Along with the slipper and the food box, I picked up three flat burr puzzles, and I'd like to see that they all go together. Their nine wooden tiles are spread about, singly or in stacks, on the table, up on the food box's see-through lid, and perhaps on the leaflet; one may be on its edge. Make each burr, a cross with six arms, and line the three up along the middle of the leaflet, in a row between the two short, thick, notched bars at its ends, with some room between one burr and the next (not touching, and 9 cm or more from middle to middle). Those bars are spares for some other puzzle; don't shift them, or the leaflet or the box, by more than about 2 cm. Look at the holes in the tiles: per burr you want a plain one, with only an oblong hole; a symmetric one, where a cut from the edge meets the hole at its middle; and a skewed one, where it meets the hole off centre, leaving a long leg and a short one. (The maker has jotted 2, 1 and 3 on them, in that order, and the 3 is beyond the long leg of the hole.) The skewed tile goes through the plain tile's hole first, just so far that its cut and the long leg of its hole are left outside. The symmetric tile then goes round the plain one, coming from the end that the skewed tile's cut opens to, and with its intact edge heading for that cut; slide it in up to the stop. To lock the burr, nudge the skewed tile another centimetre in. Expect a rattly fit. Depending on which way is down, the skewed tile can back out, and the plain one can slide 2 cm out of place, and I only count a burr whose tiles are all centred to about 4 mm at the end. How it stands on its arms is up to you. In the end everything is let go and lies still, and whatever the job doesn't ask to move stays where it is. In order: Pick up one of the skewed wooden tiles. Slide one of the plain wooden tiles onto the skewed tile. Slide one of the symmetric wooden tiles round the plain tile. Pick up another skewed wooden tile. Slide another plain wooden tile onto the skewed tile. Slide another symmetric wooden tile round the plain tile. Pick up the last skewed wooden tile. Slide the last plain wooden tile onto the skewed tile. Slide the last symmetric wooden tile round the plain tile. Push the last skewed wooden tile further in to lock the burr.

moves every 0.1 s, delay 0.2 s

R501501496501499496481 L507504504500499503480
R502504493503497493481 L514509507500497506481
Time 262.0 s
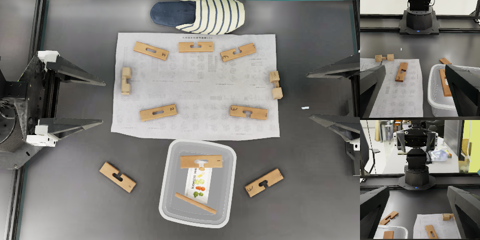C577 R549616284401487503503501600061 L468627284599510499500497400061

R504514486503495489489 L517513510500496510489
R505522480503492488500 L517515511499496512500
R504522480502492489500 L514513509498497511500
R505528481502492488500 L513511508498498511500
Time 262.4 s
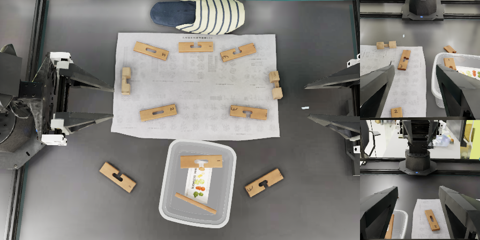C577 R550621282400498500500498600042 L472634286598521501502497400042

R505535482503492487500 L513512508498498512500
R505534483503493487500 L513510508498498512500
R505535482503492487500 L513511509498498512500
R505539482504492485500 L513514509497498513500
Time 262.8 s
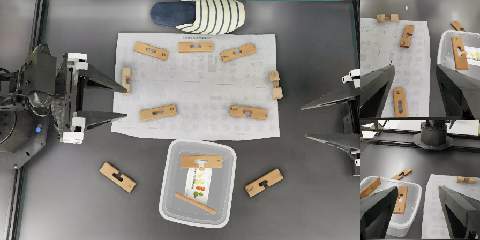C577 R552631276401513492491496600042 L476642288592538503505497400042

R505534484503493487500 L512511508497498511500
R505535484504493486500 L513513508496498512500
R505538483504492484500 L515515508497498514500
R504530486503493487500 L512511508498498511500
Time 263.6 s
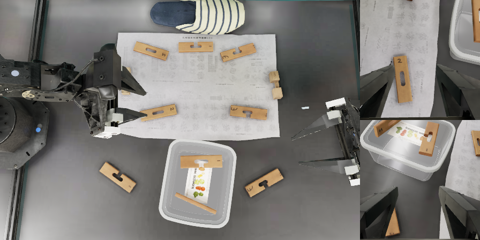C577 R555655267414547480474493596042 L482659291572570502509494401042

R503527486504494485500 L515517510498497514500
R503530484505493481500 L517523512497496518500
R503529484505493481500 L516525511497497519500
R502529485505493481500 L516525511498497519500
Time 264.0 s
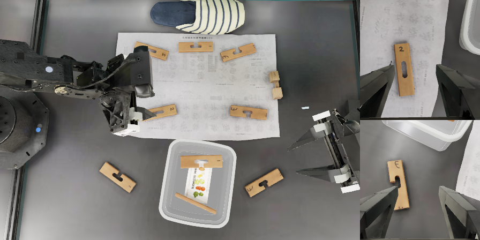C577 R557667263427564478467494594042 L486668293556583502512493401042

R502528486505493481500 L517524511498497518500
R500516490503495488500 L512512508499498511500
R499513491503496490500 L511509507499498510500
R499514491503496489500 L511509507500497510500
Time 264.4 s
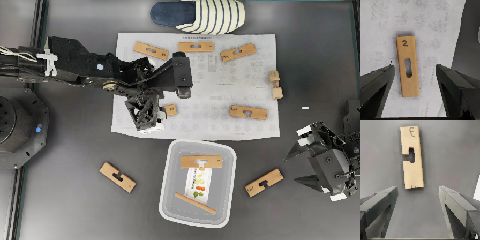C577 R559679259447582478459497591042 L490680295533594500516494401042

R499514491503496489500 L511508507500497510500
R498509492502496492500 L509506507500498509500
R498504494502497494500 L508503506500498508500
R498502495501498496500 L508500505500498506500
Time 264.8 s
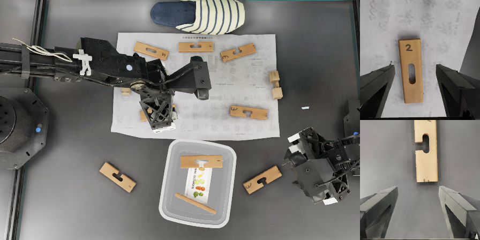C577 R560686258460590480455500589042 L491687297518598499518496402042

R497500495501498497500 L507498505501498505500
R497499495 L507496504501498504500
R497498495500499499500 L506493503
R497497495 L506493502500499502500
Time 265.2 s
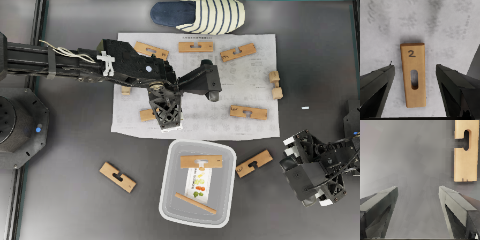C577 R560688257467592482454501589042 L492692298506600499519498402042

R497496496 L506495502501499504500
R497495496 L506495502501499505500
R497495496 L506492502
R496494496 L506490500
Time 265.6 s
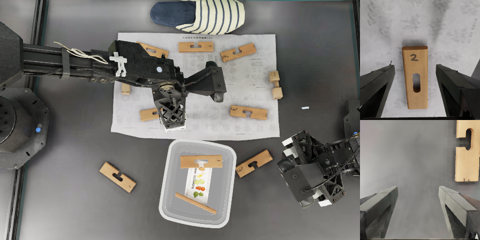C577 R560689257468593482453501588042 L492694298498600500520500402042

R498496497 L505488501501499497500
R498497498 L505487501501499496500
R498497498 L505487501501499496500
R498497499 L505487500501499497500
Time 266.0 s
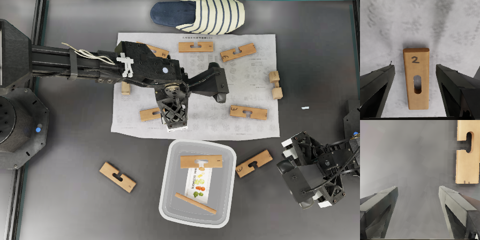C577 R560688257468593482453501588042 L492695298495600500520501402042

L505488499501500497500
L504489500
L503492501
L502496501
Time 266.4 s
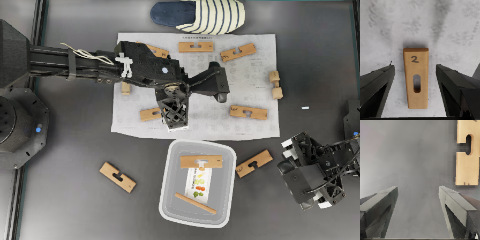C577 R559687256467593481453501588042 L493693298497600500521501402042

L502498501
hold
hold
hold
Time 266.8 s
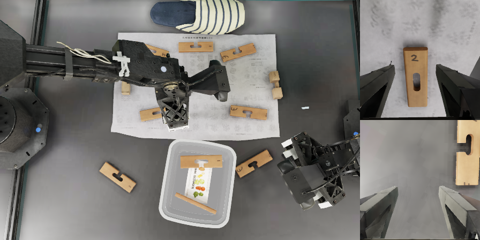C577 R559687256467593481453501588042 L493692298498600501521501402042

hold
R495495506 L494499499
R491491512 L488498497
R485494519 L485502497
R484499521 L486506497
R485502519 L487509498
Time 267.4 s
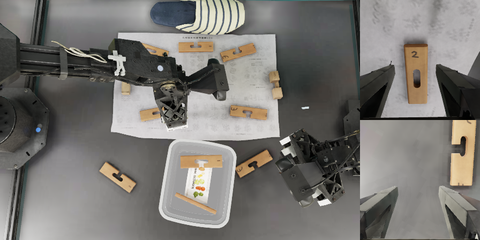C577 R558686258467593481452501587042 L492690298500600501521501402042

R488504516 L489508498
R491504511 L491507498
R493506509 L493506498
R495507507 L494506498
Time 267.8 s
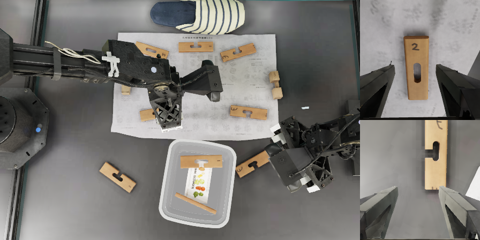C577 R553685264467592481452501588042 L490691298500600501521501402042

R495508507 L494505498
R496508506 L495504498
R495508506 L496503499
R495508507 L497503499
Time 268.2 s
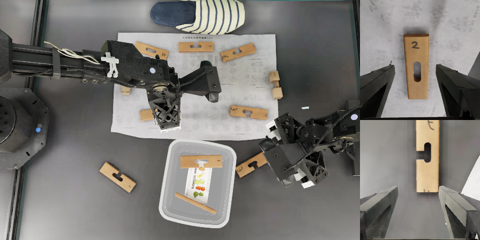C577 R551687266467593481452501588042 L489692298499600501521501402042

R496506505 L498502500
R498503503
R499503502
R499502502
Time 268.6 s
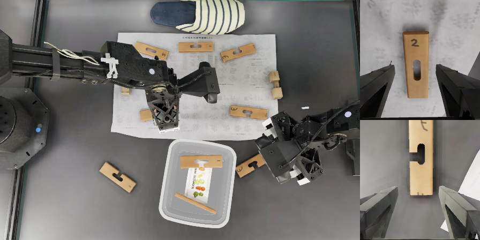C577 R550689268467593481452501588042 L488693298499600501521501402042

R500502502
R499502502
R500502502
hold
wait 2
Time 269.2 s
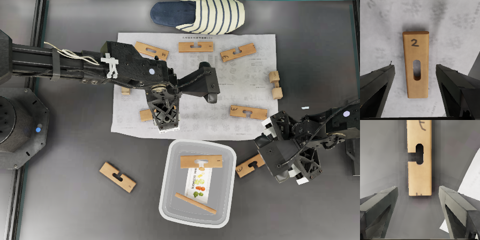C577 R550689268467593481453501588042 L488693298499600501521501402042

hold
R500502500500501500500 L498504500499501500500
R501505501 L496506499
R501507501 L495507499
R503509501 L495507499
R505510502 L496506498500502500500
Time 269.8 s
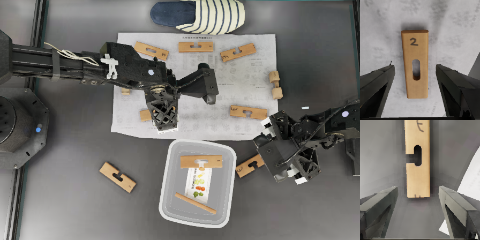C577 R549690268466592481454501589042 L487694297498600500520501402042

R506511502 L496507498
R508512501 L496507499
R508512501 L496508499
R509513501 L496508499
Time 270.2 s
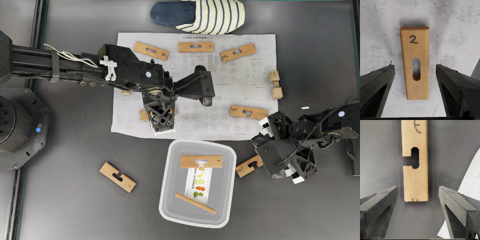C577 R548692269466592481454501589042 L486696297498600500520501402042

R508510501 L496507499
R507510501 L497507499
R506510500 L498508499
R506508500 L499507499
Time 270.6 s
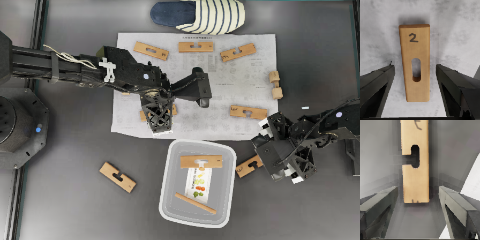C577 R549695269466592481454501589042 L484698297499600500520501402042

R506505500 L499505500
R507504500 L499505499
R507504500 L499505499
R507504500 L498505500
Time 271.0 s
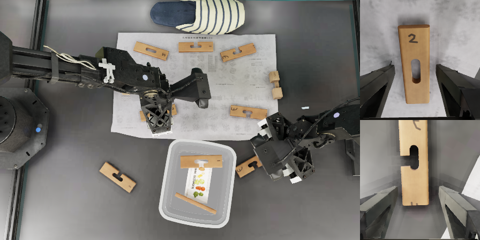C577 R549696269466592482454501589042 L484698297499600500520501402042

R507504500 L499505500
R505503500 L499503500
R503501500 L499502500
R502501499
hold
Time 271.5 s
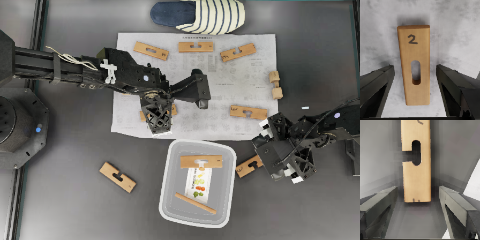C577 R550697269467593482454501589042 L484699297498600500519501402042

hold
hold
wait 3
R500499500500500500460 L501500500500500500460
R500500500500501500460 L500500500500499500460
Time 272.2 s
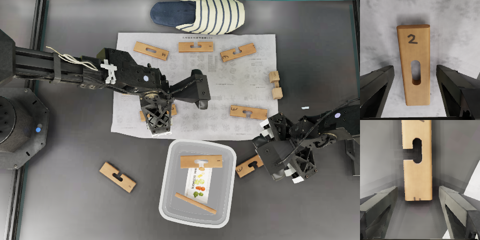C577 R550697269467593482454501589042 L484700297498600500519501402042

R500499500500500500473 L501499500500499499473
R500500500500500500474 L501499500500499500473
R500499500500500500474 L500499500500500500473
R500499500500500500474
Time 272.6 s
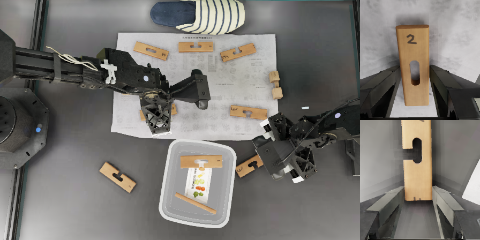C577 R551697269467593482454501589027 L484700297498600500519501402027

hold
hold
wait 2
R499495500 L500495500
R499490500 L501490500
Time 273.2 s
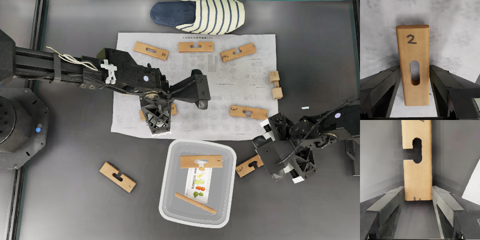C577 R551697269467593482454501589027 L484700297498600500519501402027

R498481500 L501480500
R496473500 L503471501
R498466506500492502490 L507463501508500498490
R501463512500483502490 L509462501516501498490
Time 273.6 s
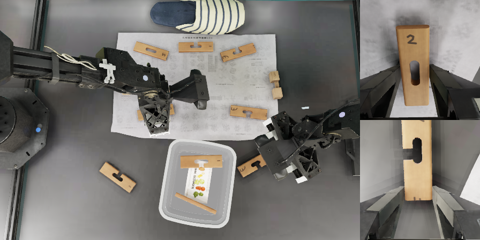C577 R552693269469593482455502589027 L482696296495600500519501402027

R501463521499483502490 L509466499518503499490
R500463526499487502490 L510469499517503499490
R499464527499488501490 L510471501516502499490
R498475518499493501490 L509478503511501498490
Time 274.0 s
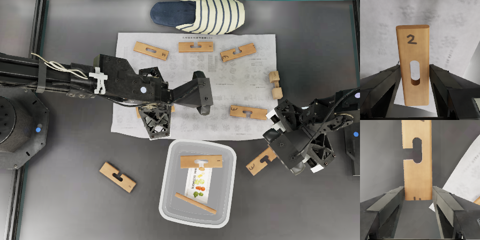C577 R554681275473593476437502578027 L483687296494598518517519403027

R494475518499494502490 L510478501511501498490
R493472522499492502490 L512476500512501499490
R491466529499491502490 L513474499514502499490
R492475521500494502490 L510482498510502499490
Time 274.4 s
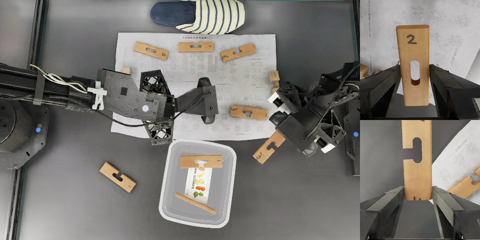C577 R555674281476593473430502571027 L485682296494595531516531406027

R490477520500494501490 L510484499511501500490
R486474523500492501490 L512483499513500501490
R484470530499491500490 L513480499515501501490
R488479522499494500490 L510485498510501500490
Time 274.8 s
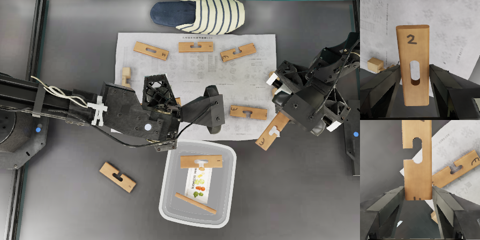C577 R553665288477593471423501564027 L488676296494590543514544411027

R486480521499495500490 L511484499511501500490
R482476523500493501490 L513482500513500500490
R479472528500492501490 L515479498515501500490
R484480521500494501490 L511485498510501499490
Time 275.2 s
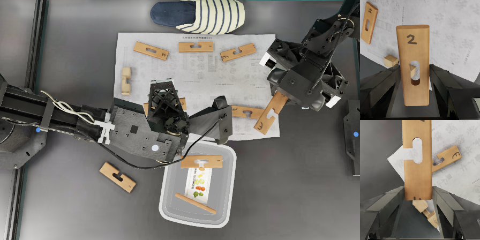C577 R548657297481593468417502556027 L491670295492582557511558419027

R483481520499494501490 L512485498511501499490
R478478521499493501490 L513482499513500500490
R474474525500492501490 L515479498515500500490
R481481519500494501490 L512484497511501499490
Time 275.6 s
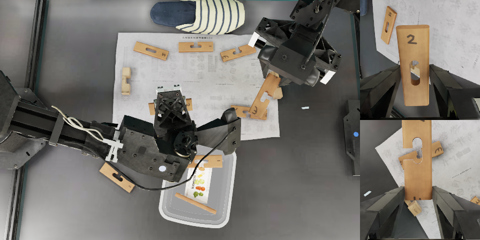C577 R544651303484593467413503549027 L494667294492575566509567426027

R480481518500494501490 L511484498511501499490
R475478519499492501490 L513483499513500499490
R470475522500491502490 L515480498515500500490
R480482516500494502490 L511484499511500499490
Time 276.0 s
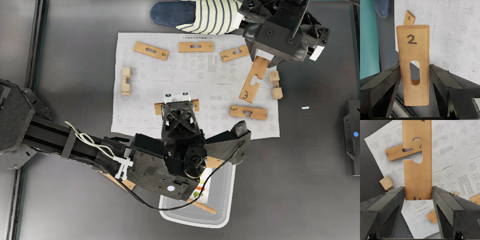C577 R536643310488593465409503541027 L498662292492563577507578437027

R478483515500493502490 L512483498512501499490
R473479515500491501490 L514481499515501500490
R473480514500491501490 L514482499515501500490
R472480510500489501490 L515480497517501500490
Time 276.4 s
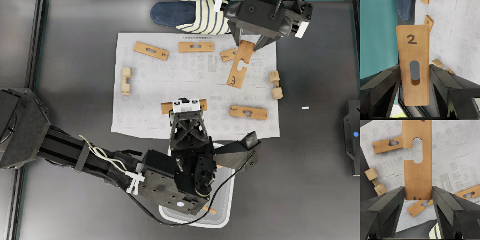C577 R527638316491593464406503533027 L502657292492551586505586449027

R472481506500487502490 L515478499518501499490
R477483502500489502490 L512481499515501499490
R483487495499489502490 L512481500517501499490
R487489491499488502490 L514479501519501500490
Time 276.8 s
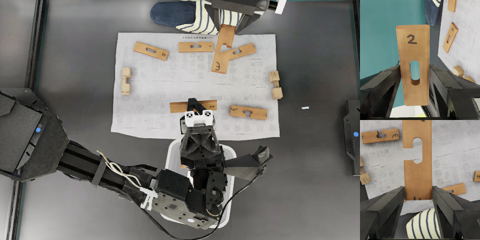C577 R520633320495593463403504523027 L506653291493536593502593464027

R491491492500491502490 L510483501515501499490
R495492493500494502490 L509483502515501498490
R497494497500497502490 L508483503516501499490
R498494499500498503490 L508484503515501499490
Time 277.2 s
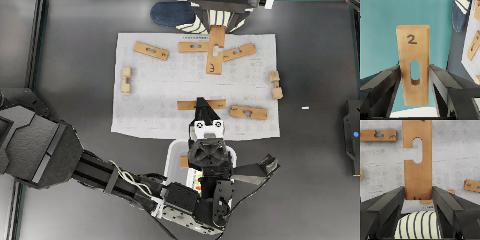C577 R516632319499593462401504513027 L509649291494518598499598482027

R498494498 L506485503515501499490
R499494498 L506486505516501499490
R499494499 L505486506516501499490
R500495499 L503488507515500500490
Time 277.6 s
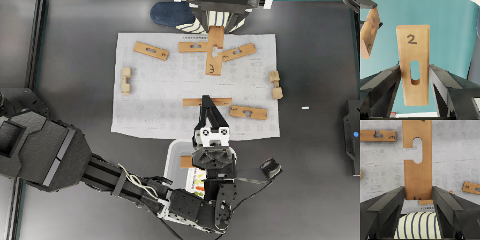C577 R515631318499593462401503511027 L512646292497499600498600501027

R500497499 L501490509515500500490
R501497499 L500492509510499499490
R501497499 L499494507505499499490
R501498499 L499495505503500498490
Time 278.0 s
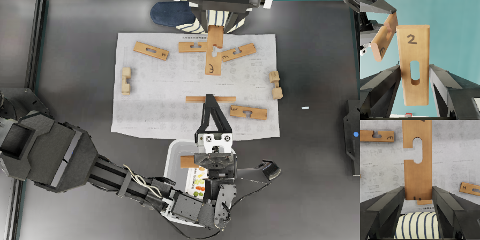C577 R515631318498593462401502511027 L513644293498484599496599516027

R501498500 L499495504
R501498500 L499494504
L500493504
L499494503
